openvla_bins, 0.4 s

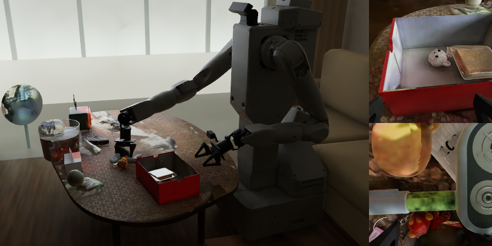R -316 177 2063, -2 98 21, -99 -5 12, 58. L 75 167 1742, -86 48 -17, -35 -33 88, 89. Camera 892, 0 -94 -34

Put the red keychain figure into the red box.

126 132 128 126 130 128 148 128 128 128 128 128 128 253
